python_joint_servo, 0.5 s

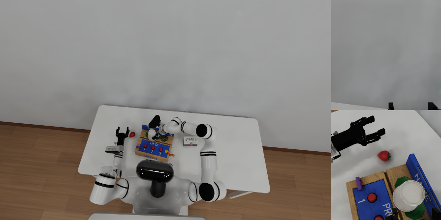R joints 100 84 -1 70 124 -30 -182, 408 43 187, 21 35 -91, 85 -52 -1, 62. L joints -20 -118 161 14 -83 74 -8, 468 302 125, 100 -1 2, -1 -99 11, 62. Camera -112 -28 1396, 51 1 -86, 4 -100 1
right.servo_j([1.745, 1.471, -0.017, 1.227, 2.160, -0.531, -3.175])
right.gripper.move(0.062)
left.servo_j([-0.341, -2.060, 2.810, 0.237, -1.447, 1.289, -0.145])
left.gripper.move(0.062)

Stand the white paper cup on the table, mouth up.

right.servo_j([1.744, 1.555, 0.002, 1.100, 2.172, -0.569, -3.211])
